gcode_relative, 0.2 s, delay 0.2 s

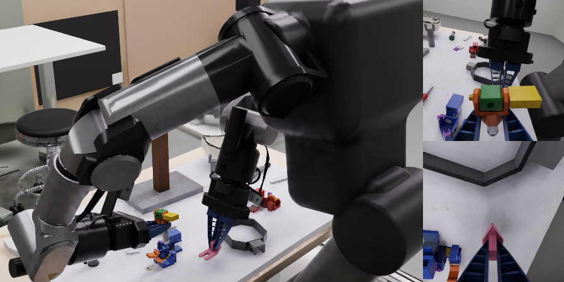R 211 105 47, -1 39 -92, -100 -2 1, 8. L 247 223 133, -6 -98 -20, -98 1 21, 22. Camera -554 884 768, 65 -65 -40, -71 -70 0

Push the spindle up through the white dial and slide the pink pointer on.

T1 G91 G1 X3.3 Y-6.2 Z9.7 A1.2 B-1.1 C0.6 S0.0
T2 G91 G1 X1.0 Y-2.7 Z1.3 A-0.1 B-1.7 C-0.5 S0.0
